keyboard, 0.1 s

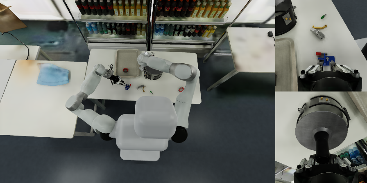R 155 1098 667, 40 80 43, -73 0 68, 40. L -151 1251 503, 62 77 -16, -25 0 -97, 20. Camera 1303, -1 95 32, 100 1 0

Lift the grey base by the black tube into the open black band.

R> a2 f1 s1 x40 L> x1
